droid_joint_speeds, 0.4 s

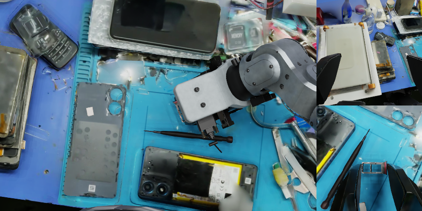R joints -64 -51 72 12 24 -7 59, 222 -52 28, -25 60 -76, 92 38 -1, 30. L joints 61 56 110 -32 -83 63 -47, 150 288 272, 77 -27 -58, -32 -95 2, 82. Camera 147 -5 860, 9 -1 -100, 2 -100 1

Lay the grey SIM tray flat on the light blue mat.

[0.01, 0.03, 0.02, 0.05, -0.02, -0.04, -0.02, 0.68, 0.00, 0.00, 0.00, 0.00, 0.00, 0.00, 0.00, 0.00]
